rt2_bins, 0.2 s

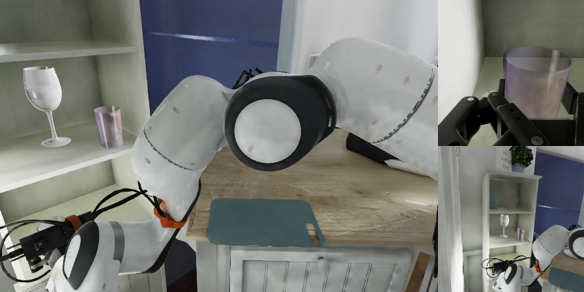R 781 321 -4, 98 -11 -13, -11 -99 0, 62. Camera 87 479 496, 61 -68 -40, -74 -67 0

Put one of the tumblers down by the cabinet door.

0 128 128 128 128 128 128 176
